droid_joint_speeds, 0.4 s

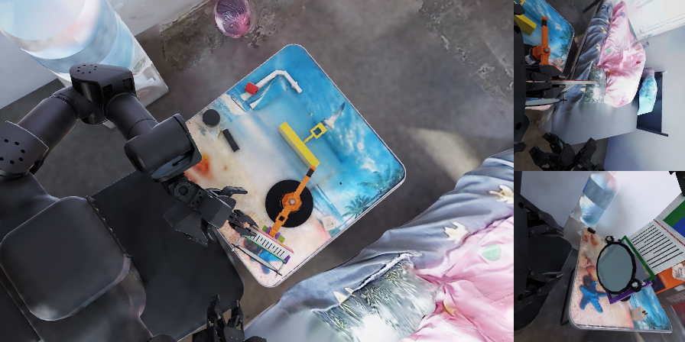R joints -36 -85 136 -115 -75 -46 14, 127 -247 149, 50 71 -49, 37 -69 -62, 59. L joints -40 25 -55 -135 76 66 29, 304 -141 366, 31 -79 -53, -94 -33 -6, 8. Camera 313 -153 1497, 7 9 -99, 78 -62 0

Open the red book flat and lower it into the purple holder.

[0.00, 0.00, 0.00, 0.00, 0.00, 0.00, 0.00, 0.43, 0.04, -0.04, -0.02, -0.03, 0.04, 0.02, 0.11, 1.00]
